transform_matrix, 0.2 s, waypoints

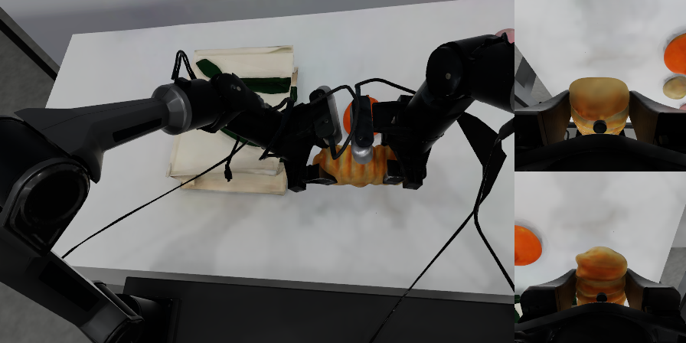R 269 -82 160, -3 23 -97, -100 0 3, 54. L 270 13 156, -1 -61 -79, 100 -1 -1, 57. Camera -4 1 726, 40 21 -89, 9 -98 -18
right matrix: -0.006 -1.000 -0.026 0.269 -0.974 0.000 0.227 -0.082 -0.227 0.027 -0.974 0.160; gripper: 0.054
left matrix: -0.003 1.000 -0.013 0.270 0.791 -0.006 -0.612 0.013 -0.612 -0.011 -0.791 0.156; gripper: 0.057

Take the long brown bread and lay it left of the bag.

right matrix: -0.005 -1.000 -0.024 0.269 -0.974 0.000 0.227 -0.082 -0.226 0.025 -0.974 0.160; gripper: 0.045
left gripper: 0.044
